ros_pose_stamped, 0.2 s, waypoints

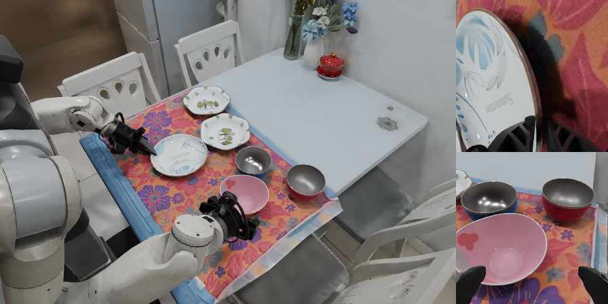R 356 -297 148, 78 24 -58, 30 -95 0, 82. L 324 136 31, 49 -50 -71, -51 50 -70, 6. Camera 66 -593 832, 43 52 -74, 77 -64 0
right_pose: {position: {x: 0.3559, y: -0.2975, z: 0.1481}, orientation: {x: -0.878, y: -0.133, z: -0.455, w: 0.069}}
right_gripper: {position: 0.0824}
left_pose: {position: {x: 0.3237, y: 0.1358, z: 0.0311}, orientation: {x: -0.354, y: 0.855, z: -0.351, w: 0.142}}
left_gripper: {position: 0.0057}

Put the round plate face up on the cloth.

left_pose: {position: {x: 0.3237, y: 0.1358, z: 0.0461}, orientation: {x: -0.353, y: 0.854, z: -0.353, w: 0.146}}
left_gripper: {position: 0.0000}
